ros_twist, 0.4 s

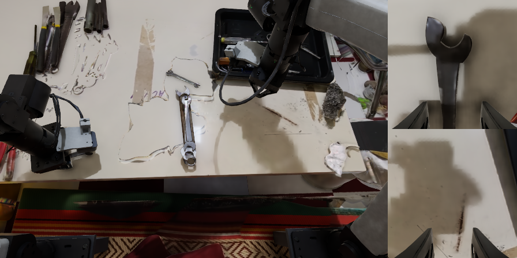R 360 -180 99, -1 -1 -100, 87 -50 0, 34. L 221 312 13, -1 0 -100, -95 -31 0, 45. Camera 59 2 557, 39 -2 -92, -3 -100 1

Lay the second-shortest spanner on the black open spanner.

right_twist: {linear: {x: 0.000, y: 0.000, z: 0.000}, angular: {x: 0.00, y: 0.00, z: 0.00}}
right_gripper: {position: 0.033}
left_twist: {linear: {x: -0.003, y: -0.003, z: 0.001}, angular: {x: 0.00, y: 0.01, z: 0.00}}
left_gripper: {position: 0.041}
